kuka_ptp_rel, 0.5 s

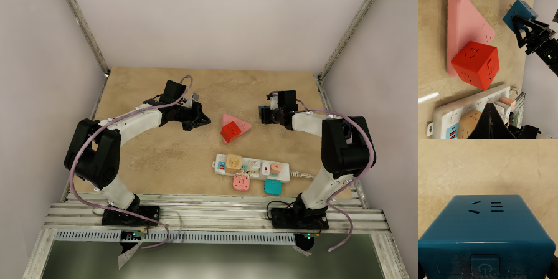R joints 9 101 54 0 -1 0, 440 -235 64, 67 11 -74, 16 -99 -1, 62. L joints -26 93 62 -17 39 -50, 328 34 154, 20 -79 -58, 7 -58 81, 0. Camera -157 41 838, 51 -1 -86, 1 -100 2

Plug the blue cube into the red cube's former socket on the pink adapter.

R: PTP_REL {A1 -0.02, A2 0.28, A3 0.00, A4 0.29, A5 -0.01, A6 -0.01}
R: GRIP(21.4)
